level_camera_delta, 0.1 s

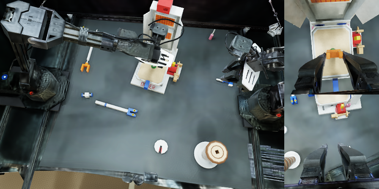R 285 591 314, -48 85 23, 42 0 91, 23. L 57 692 430, 17 88 45, 94 -1 -34, 34. Camera 802, 1 93 38, 100 -1 0

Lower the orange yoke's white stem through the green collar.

R500500500500500500501 L500506500500500500466
